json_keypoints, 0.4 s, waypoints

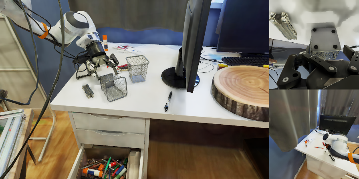R 399 410 59, 22 -74 -63, 97 25 3, 88. Camera 310 -314 490, 23 79 -57, 96 -28 0
{"arm": {"points": [372.7, 498.8, 134.7, 346.4, 395.9, 57.1, 450.7, 423.4, 60.3]}}

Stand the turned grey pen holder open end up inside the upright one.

{"arm": {"points": [382.2, 475.1, 226.8, 347.9, 391.9, 130.9, 451.8, 420.7, 129.3]}}
